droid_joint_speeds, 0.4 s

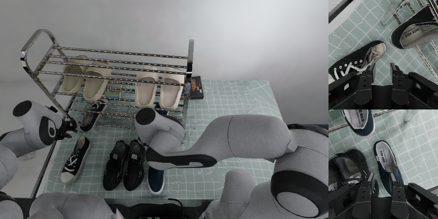R joints 84 -20 -33 -148 -20 132 45, 277 20 218, 7 -2 -100, -43 -90 -1, 28. L joints -5 -29 32 -160 10 143 -71, 367 439 211, 19 -8 -98, 67 -72 19, 28. Camera -84 -36 1091, 55 0 -83, -2 -100 -1

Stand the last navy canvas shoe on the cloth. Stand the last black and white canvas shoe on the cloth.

[-0.24, 0.06, 0.24, 0.01, 0.13, 0.02, 1.53, 0.68, 0.13, 0.01, -0.22, -0.04, 0.07, 0.07, -0.47, 0.67]
